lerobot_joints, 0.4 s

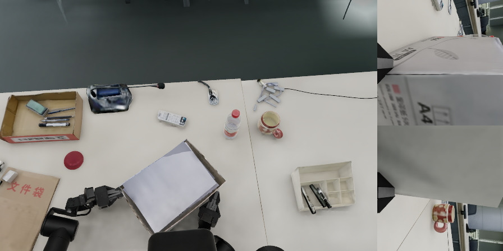R joints 21 -17 45 -105 -4 -11 -71, 295 -132 73, 89 -41 -20, -42 -91 1, 0. L joints 12 48 -13 -83 29 -24 -60, 330 241 66, 28 -91 -30, -96 -28 -2, 0. Camera 77 -30 1325, 39 0 -92, -4 -100 -2
{"right_j1.pos": 21.2, "right_j2.pos": -17.4, "right_j3.pos": 45.3, "right_j4.pos": -104.7, "right_j5.pos": -4.3, "right_j6.pos": -11.5, "right_j7.pos": -71.3, "right_grip.pos": 0, "left_j1.pos": 12.1, "left_j2.pos": 48.4, "left_j3.pos": -12.9, "left_j4.pos": -83.2, "left_j5.pos": 28.8, "left_j6.pos": -24.4, "left_j7.pos": -60.4, "left_grip.pos": 0}

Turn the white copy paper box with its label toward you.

{"right_j1.pos": 19.8, "right_j2.pos": -19.1, "right_j3.pos": 45.2, "right_j4.pos": -106.1, "right_j5.pos": -6.0, "right_j6.pos": -10.5, "right_j7.pos": -68.4, "right_grip.pos": 0, "left_j1.pos": 16.0, "left_j2.pos": 48.2, "left_j3.pos": -12.3, "left_j4.pos": -84.7, "left_j5.pos": 29.3, "left_j6.pos": -26.1, "left_j7.pos": -58.7, "left_grip.pos": 0}
